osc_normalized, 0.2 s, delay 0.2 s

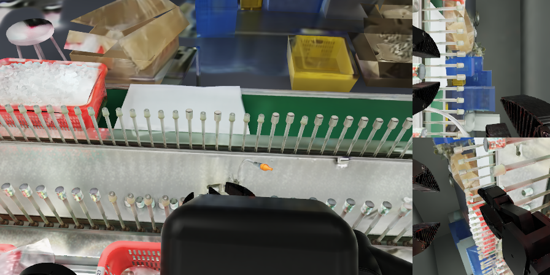R 382 23 391, 72 60 -36, -51 80 32, 44. L 422 75 285, 100 -1 0, -1 -100 0, 35. Camera -48 37 1063, 67 3 -75, 5 -100 0

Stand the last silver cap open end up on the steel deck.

[0.000, 0.000, 0.002, 0.000, 0.000, 0.000, 0.16, 0.013, -0.001, -0.062, -0.003, 0.000, 0.002, 0.31]
